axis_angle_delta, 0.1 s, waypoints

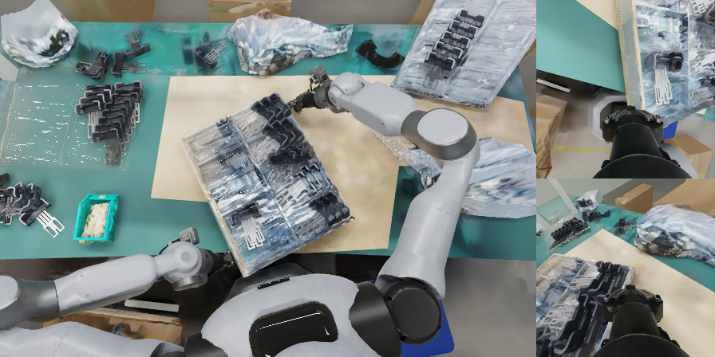R 672 -218 38, 42 45 -79, 51 -84 -21, 0. L 206 88 36, -3 -35 -93, 8 -93 35, 0. Camera 107 11 1148, 28 -8 -96, -28 -96 0

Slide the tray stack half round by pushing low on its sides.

right position: 1.3 3.6 0.1; rotation: 0.40 -0.07 0.91 6.4
left position: -2.4 -4.1 0.5; rotation: -0.83 0.52 0.21 4.1; gripper: 0.1
